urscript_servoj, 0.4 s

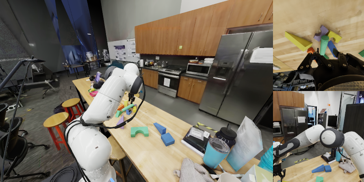R joints -10 46 33 -85 -12 116 -123, 632 228 103, -22 16 -96, -57 -82 -1, 63. Camera -103 -315 688, 77 47 -44, 50 -86 -5
servoj([-0.1685, 0.7992, 0.5755, -1.4779, -0.2164, 2.0202, -2.1429])
rq_move(74)

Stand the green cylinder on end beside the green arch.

servoj([-0.1609, 0.8997, 0.5740, -1.3505, -0.1740, 1.9198, -2.1877])
rq_move(75)
